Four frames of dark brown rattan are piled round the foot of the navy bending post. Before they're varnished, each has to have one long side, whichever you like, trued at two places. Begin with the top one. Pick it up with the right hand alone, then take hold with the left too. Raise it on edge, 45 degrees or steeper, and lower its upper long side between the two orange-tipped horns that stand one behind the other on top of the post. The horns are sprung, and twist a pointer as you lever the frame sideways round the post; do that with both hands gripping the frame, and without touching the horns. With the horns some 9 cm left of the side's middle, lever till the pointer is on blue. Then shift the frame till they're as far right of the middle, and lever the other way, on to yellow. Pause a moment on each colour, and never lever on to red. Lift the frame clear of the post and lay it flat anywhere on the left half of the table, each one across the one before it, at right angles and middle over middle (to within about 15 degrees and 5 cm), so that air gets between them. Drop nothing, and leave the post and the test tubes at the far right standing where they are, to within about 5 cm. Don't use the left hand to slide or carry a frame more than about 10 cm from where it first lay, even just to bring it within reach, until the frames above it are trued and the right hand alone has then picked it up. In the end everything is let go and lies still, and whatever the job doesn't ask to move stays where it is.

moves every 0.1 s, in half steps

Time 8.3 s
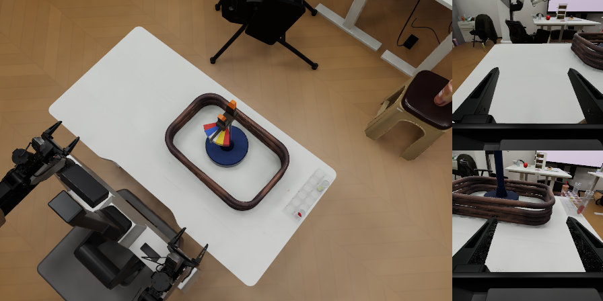C572 R475822273557495582581491443094 L349823375564492576576502436095

R501494502491500500493 L504496505497500508493
R502488504483500501493 L508490507494500516493
R502478510472496502489 L514484516490500525489
R504474514466496503492 L520480524489500529492
R508472516464494504488 L528484531488504535489
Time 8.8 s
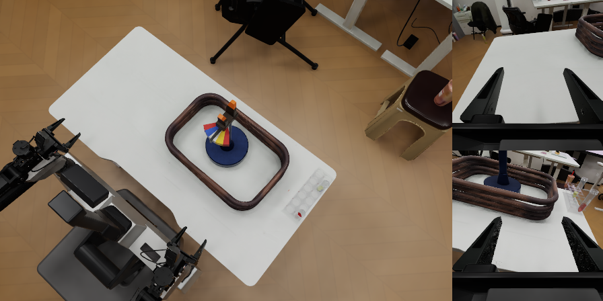C572 R475819275555513583583480448080 L351821379565508576575513435080

R510472517464496504492 L530486537486504535492
R509474524462490504488 L546486536488512535488
R517476523462494504492 L549486539491512533492
R514480531462486504489 L555486538495516531489
R514482531464488504492 L566482533498522529492
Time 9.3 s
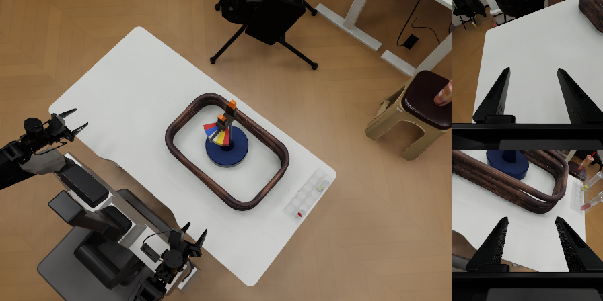C572 R477814281546541579588468465062 L362817387566532568561530426062

R517484532467486505488 L574484525500526524488
R514486535469482504492 L576486520501528522492
R517492521481494502500 L549492510501518513500
R511494524481488502500 L552492507503518512500
R508496527475482503500 L565490502507526514500
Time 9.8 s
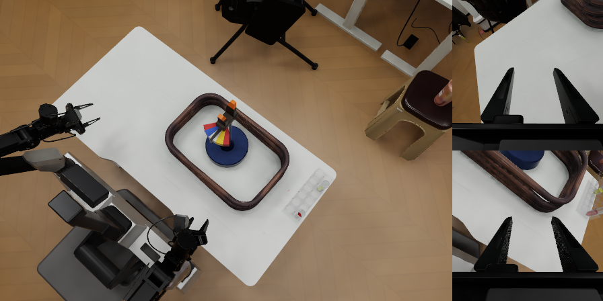C572 R479812288534560573592465486053 L377814391573541555540541418053

R514494524482488504500 L553494504503518512500
R513498527484486503500 L555496499504518509500
R512498530480480505500 L565490494509526509500
R511498528485486505500 L556494496506522508500
R515500526485486505500 L556496491506520508500
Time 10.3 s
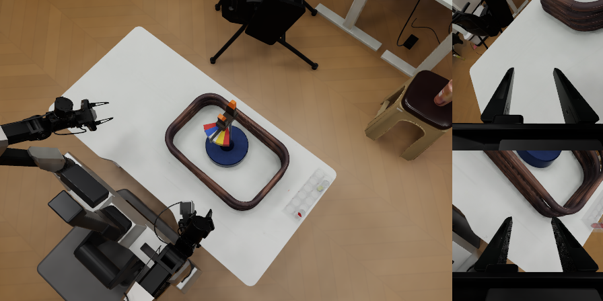C572 R481812294521572567594468505053 L390813391578545544520548415053

R510502531483478506500 L566494485508526507500
R513500527487484506500 L558496486507522506500
R513504527487482506500 L556500483507520506500
R512504530488476508500 L564498476510524506500
R514506529490484507500 L557496480507522506500
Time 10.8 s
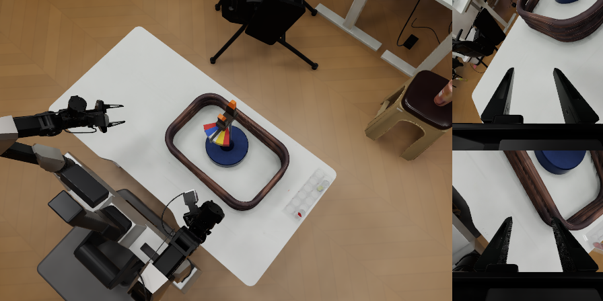C572 R482813301505579561593474526053 L403812387583546533502555417053

R515508528491484509500 L557502475507522506500
R512506530491476509500 L563500470509524505500
R515508528491482509500 L557502471506522504500
R516512530494482510500 L558504468506522504500
R514510531496476511500 L563504464511524504500
